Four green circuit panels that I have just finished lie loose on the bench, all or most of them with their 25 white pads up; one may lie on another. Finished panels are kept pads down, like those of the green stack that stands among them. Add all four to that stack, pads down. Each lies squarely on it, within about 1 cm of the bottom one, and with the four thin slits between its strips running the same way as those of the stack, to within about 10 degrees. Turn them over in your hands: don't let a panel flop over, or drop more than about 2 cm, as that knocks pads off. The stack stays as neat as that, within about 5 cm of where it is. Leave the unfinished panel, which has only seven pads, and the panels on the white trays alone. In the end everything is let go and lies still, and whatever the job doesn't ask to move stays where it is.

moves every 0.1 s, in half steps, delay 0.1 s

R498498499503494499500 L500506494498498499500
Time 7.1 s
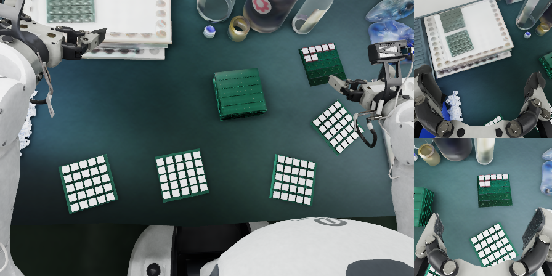C575 R608674333485561578598499519121e628664212 L460634331519558579597502475120e439642217

R495498496504488495500 L500512487494496500500
R490496491510472488500 L498536466484492499500e474476469
R481490486518454483500 L498556447477488499500e467466454
R480490479524440476500 L497582425466484502500
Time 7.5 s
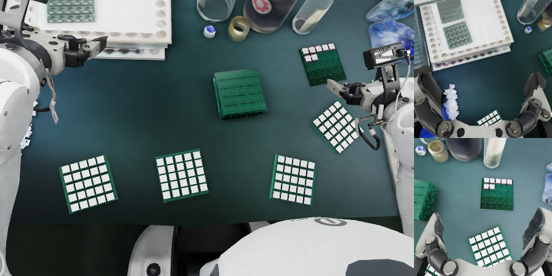C575 R605672333476557579594493534121e633662210 L460638327516564575598499480120e437640214

R476490476528430471500 L498594413460480500500
R477494474527424469500 L500598408458478499500e478466451
R477492474529422469500 L501602404457478497500e471454453
R480490477529424467500 L498606403456480499500
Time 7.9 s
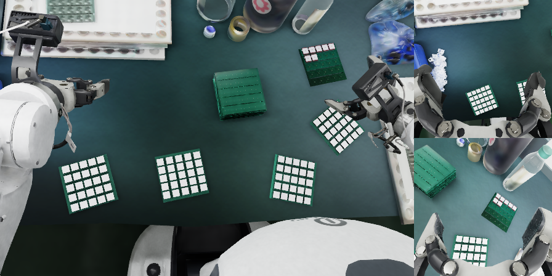C575 R598669327445548568560465572121e650653209 L459656310506582557600495496120e434635205

R480488479529424467500e594424562 L498608401454480498500
R475488479531422470500e593408578 L499608403456478499500e479462481
R478492478529422467500 L499610405456478499500e473454487
R478492478527426469500 L494612406456480499500
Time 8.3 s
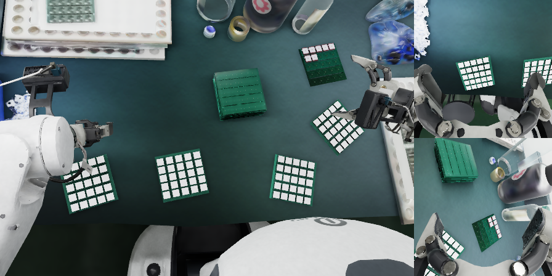C575 R592666322424549542505440580121e666639221 L459678291501595530599494514120e430629200

R478486483528428471500e533422593 L498610409459480497500
R483488488524440476500e519436578 L498598426467482498500e489486507
R490488493519454479500 L501588439473486498500e487484515
R492490498512474489500 L493560464483494501500
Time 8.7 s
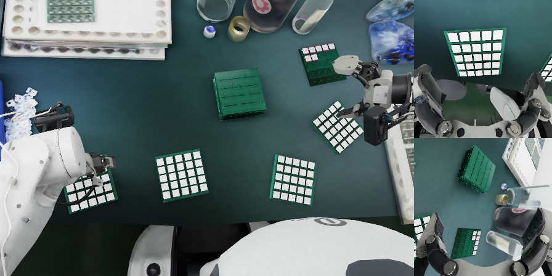C575 R587665317421559513458431559121e672627236 L459698275501600505596498529120e428626200

R495492503508488496500 L497538482491498501500
L498514499
Re503490505 L500504500e492490506
Re503490503 Le492488506
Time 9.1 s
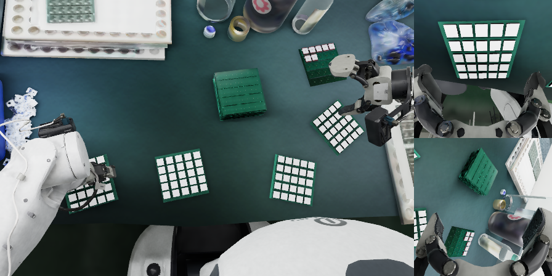C575 R586664317422561509451430552121e672625240 L459705271501600499595500530120e428625201

L496500501
hold
hold
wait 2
L500512500
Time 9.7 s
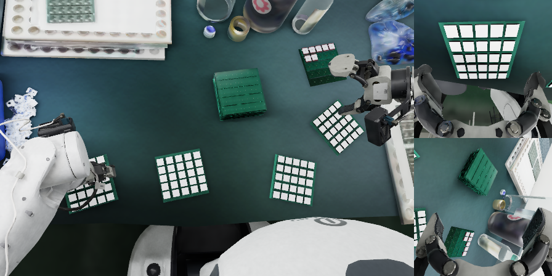C575 R586664317422562509451430552121e672624240 L458705271500600499595500530120e427624202

L500524500
L501534496
L501538496e501502504
L501536496e498500506
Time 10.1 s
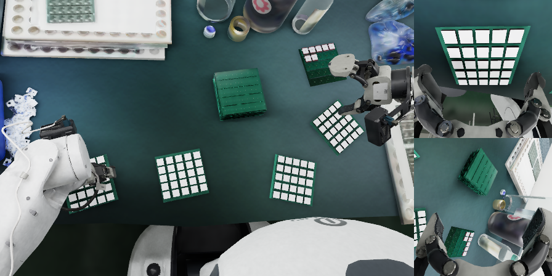C575 R586664317422562509451430552121e672624240 L458710271500600500595500530120e428626202

L497532497
L501520498
L503512499
L502504501500500500472
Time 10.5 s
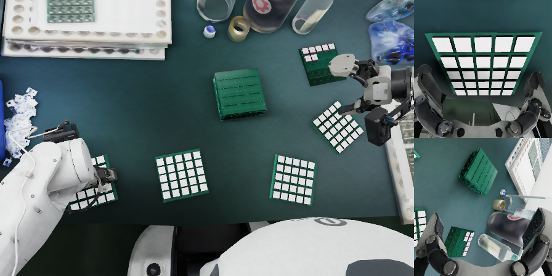C575 R586664317422562509451430552121e672624240 L458715271500600499595500531120e428627203

L500502500500500500472
L500502500500500500481
L503502497501500498488
L503502497501500498488
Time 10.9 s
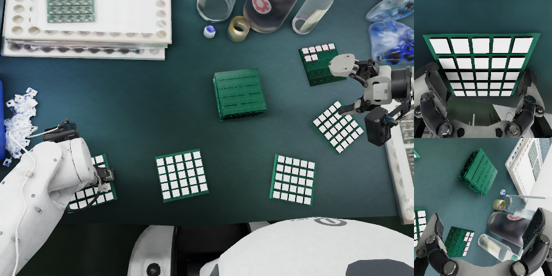C575 R586664317422562509451430552121e672624240 L458715271500600500595500531106e428627203

L503502497500500500488
L503504497
L503504497
L503502497
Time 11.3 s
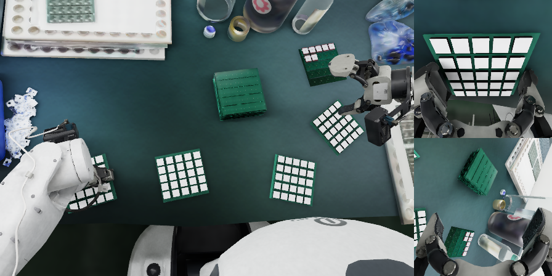C575 R586664317422562509451430552121e672624240 L458715271500600500595500531106e428627203

L503502497
L505492497
L505482497
R494500498494502504500 L523452507504504489490
R489498496489502507500 L539428517506506481490
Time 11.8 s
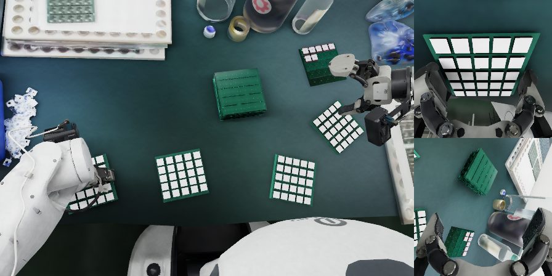C575 R586664317421561509451430552121e672624241 L459712271502600500595498531106e428626202

R479498493483502513500e496500511 L564414531510510470490
R471494493479504519500e494500513 L584412539513512458490e494488500
R471498493477504520500 L595418545517512453490e499500504
R469496492474504521500 L596426548519514454490
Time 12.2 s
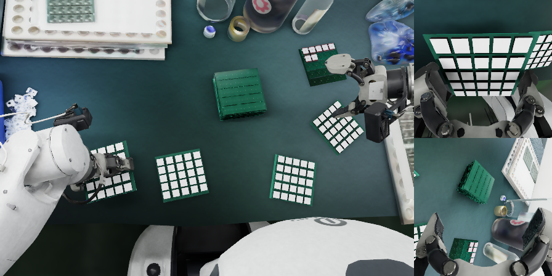C575 R582663316416553504460432562121e671625242 L474696277527596505593472523106e427624202

R466496489474504523500 L604432550518514451490
R464496488474504523500 L606434551516514449490
R463496490474504523500e492506512 L607440551516514449490e523542533
R463496490474506523500e494502513 L607444551516514449490e528542538
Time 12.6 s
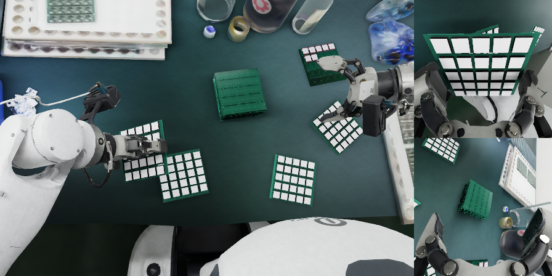C575 R575661314408539498473440575121e668629244 L495682286560579512579439509106e431632205

R465500491472504521500 L607448551518514449490
R463498490474504521500 L612448551517514447490
R457498488474504523500 L613448549515514446490
R456496488472504522500e488510511 L613450549517514447490e560552561
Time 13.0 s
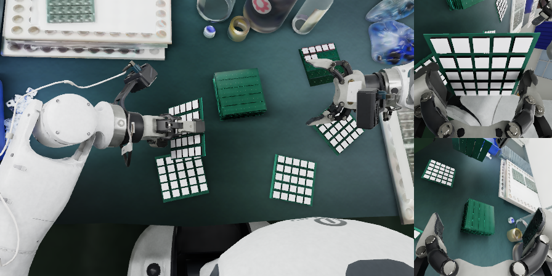C575 R568660312403523496485452586121e666632246 L517671296586550512551414493106e440642214

R455496490474504523500e489506513 L613454549517514447490e565544565
R456498488475504519500 L609458547514514450490
R453498489477502518500 L599464540512512457490
R454498487482502517500 L586468534512512464490
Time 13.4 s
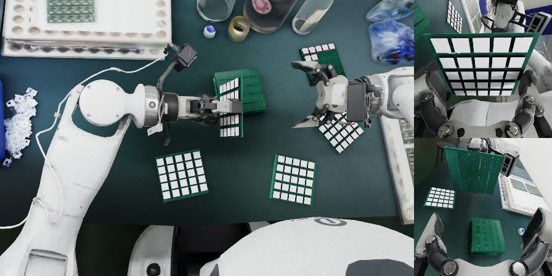C575 R560659311400507497495467594121e663634247 L539662305599515507516404479105e454652225

R463500492488502511500e490506512 L555482520507508477490
R473502493494500504500e495494515 L532492512501504490490e511498525
R485500495 L511496504e494494511
R494498498
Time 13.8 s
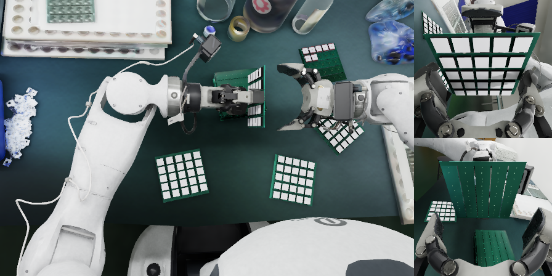C575 R553659310400500498498473596121e661636249 L549659309600500502501403475105e462654233

R496498499
R496498499
R497498497
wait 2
R490500499
R480500498
R470500495498500499500
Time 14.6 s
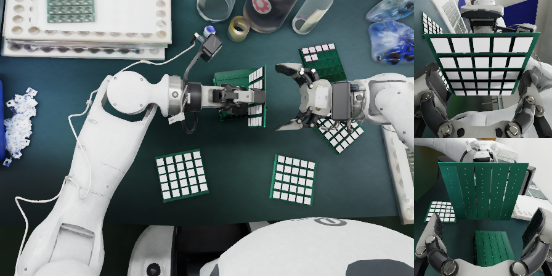C575 R552659309400501498498473596121e660636249 L549658309600500502501403474105e462654233

R464500495
R466498495e490498518
R470498495e492494518
R482500496
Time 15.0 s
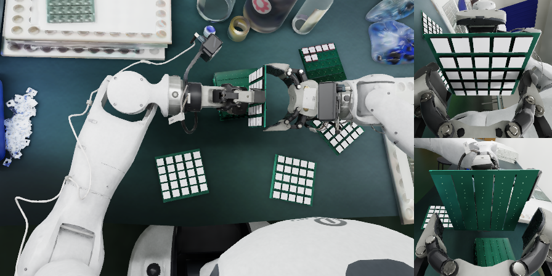C575 R545659309400501498498474597121e658637251 L549658309600500502501403474105e462654233

R488500498
R496500501497500501471
R497500501497500501471
R500502500500500500481e504490508
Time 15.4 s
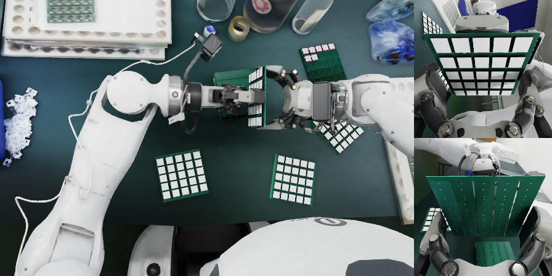C575 R543659308400500497498475597111e657637253 L549658309600500502501403475105e462654233

R502502501500500500483e504490506
R502500501501500498483
R502500501501500498483
hold
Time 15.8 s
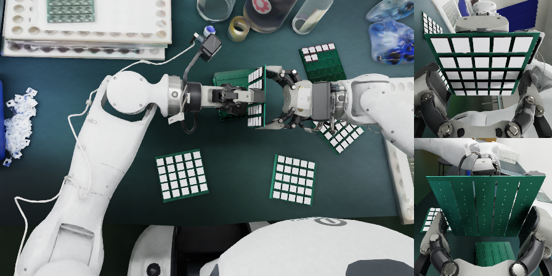C575 R543659308400500497497475597110e657636253 L549658309600500502501403475105e461654233

hold
hold
L500500500500500500516
L500500500500500500516
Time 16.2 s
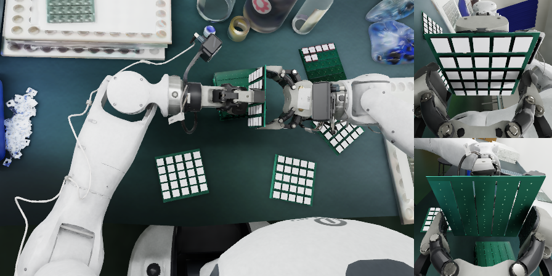C575 R543659308400501497497475597110e658636253 L549658309600500502501403474106e461654233

R508502501 L490502499502500501513
R516502501 L482502498
R527508509499500485490 L461514490508508513500e456476507
R535514515499502470490e528460505 L446526479515514526500e439464514
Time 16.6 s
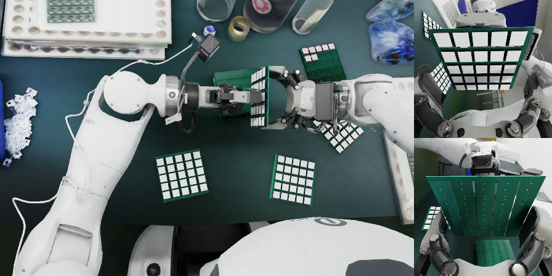C575 R546660309400503497497475597110e659634253 L547659308600501501502404473120e459653233

R531512522501502458490e527450515 L438538470523522541500
R522520522500500448490 L442546458528530549500
R511518525501500446490 L446546458532532552500
R507518525501502444490 L451548457533534555500e439438527
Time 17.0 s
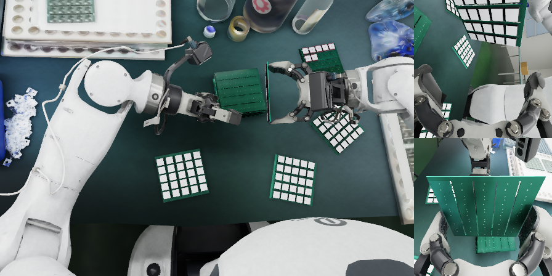C575 R552665313406535499491479597110e662627257 L535667301594531487522413455120e448645236

R498520525502500442490 L453550456533534555500e441434527
R492520525502498442490 L453552456532534557500
R490522526502500442490 L461552452533536555500
R491524529500502441490 L463550452531536554500
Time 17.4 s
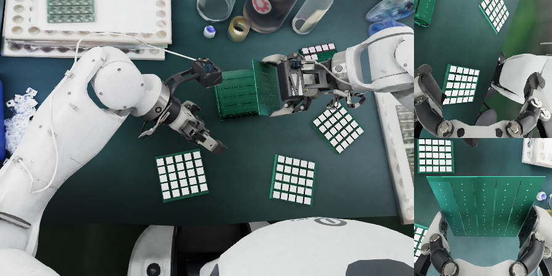C575 R553672318430572500485485598110e656620267 L526679292569569478538440430120e439635240

R489528528500500441490 L465554453531534554500e481462521
R488530530500500441490 L467556454532534552500e483464526
R487534527500500441490 L467558454531536554500
R487536527499500443490 L471560453530534552500
